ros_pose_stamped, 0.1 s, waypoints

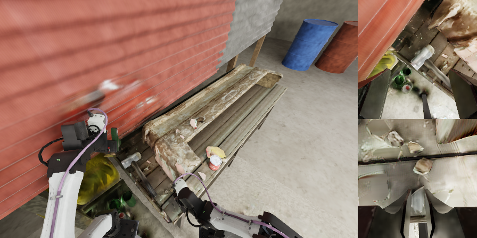R 149 -49 18, 51 51 -70, 71 -70 0, 20. L 278 291 323, 85 -1 -53, -2 -100 0, 87. Camera -86 -47 869, 70 5 -71, 8 -100 1
right_pose: {position: {x: 0.1489, y: -0.0493, z: 0.0185}, orientation: {x: -0.850, y: -0.355, z: -0.359, w: 0.147}}
right_gripper: {position: 0.0201}
left_pose: {position: {x: 0.2777, y: 0.2906, z: 0.3232}, orientation: {x: 0.875, y: -0.007, z: 0.484, w: 0.004}}
left_gripper: {position: 0.0869}

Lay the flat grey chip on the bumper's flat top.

right_pose: {position: {x: 0.1443, y: -0.0543, z: 0.0419}, orientation: {x: -0.857, y: -0.357, z: -0.341, w: 0.147}}
right_gripper: {position: 0.0036}
left_pose: {position: {x: 0.2777, y: 0.2906, z: 0.3234}, orientation: {x: 0.875, y: -0.007, z: 0.484, w: 0.004}}
left_gripper: {position: 0.0870}
